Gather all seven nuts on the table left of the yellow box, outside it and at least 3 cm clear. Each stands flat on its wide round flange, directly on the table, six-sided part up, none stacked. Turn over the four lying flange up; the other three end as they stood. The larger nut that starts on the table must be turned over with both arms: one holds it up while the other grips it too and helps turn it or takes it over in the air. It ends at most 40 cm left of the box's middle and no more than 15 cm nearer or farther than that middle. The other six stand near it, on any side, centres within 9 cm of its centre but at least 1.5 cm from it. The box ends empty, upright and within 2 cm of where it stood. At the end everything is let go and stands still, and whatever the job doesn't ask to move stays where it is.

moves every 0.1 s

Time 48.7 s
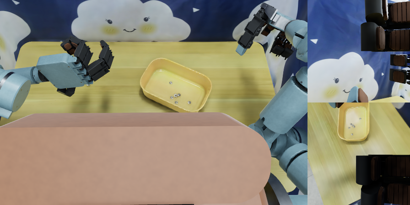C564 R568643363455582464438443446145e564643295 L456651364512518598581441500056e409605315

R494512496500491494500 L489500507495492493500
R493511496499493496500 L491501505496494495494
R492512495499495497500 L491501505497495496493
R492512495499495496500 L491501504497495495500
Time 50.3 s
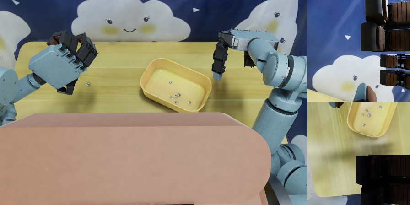C564 R554655356484587453447452430145e562651285 L446653369494534594562428530024e401608316

R491510493498497498500 L493501503498496497500
R491510494498497498500 L493501503498497497500
R491510493497497498500e503503498 L493502502498497498500
R490509493498497498500e503504498 L493502502498497498500
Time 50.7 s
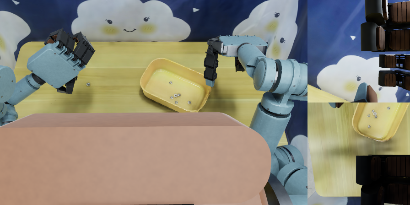C564 R548659353490586449451451428145e561652283 L444653370491537593558427535020e400609316

R491509494498497498500 L493501503498497497500
R493508495498498498500 L493501503498497498500
R493508494498498498500 L494501502498497498500
R491509492498498498500 L493502503498496498500
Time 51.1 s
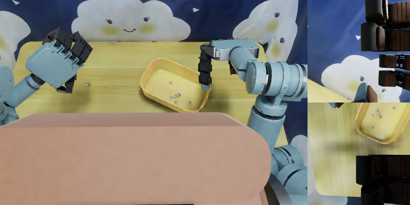C564 R545661351495585448452452427145e561653282 L442654371488540591554426540020e399609316

R491509492498498498500 L493502503497496498500
R491509493498497497500 L493502502497497498500
R491509493498497497500e503502500 L493502503498497498500
R491509492497498498500e503502500 L493502503498497497500
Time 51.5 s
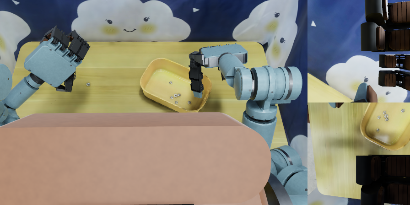C564 R539665347501583445454452425145e560654280 L440655373485545588549426546020e398609316

R493509493497498497500 L493502502497497497500
R493508494498498498500 L494501502498497498500
R493508493499498497500 L494502502498497499500
R492509492498497496500 L494503503497496498500
